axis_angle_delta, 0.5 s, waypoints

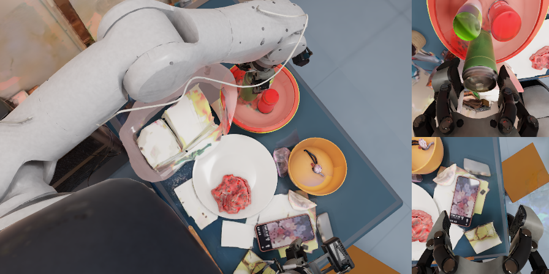R 344 -246 157, 56 -10 -82, -17 -98 0, 102. L 517 198 194, -6 4 -100, -38 -92 -1, 58. Camera 210 3 1032, 13 17 -98, 80 -61 0

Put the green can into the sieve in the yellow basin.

right rotation: -0.27 0.42 -0.87 0.5; gripper: 10.2
left position: 0.1 -0.1 -2.6; rotation: -0.91 -0.04 0.41 0.6; gripper: 1.7
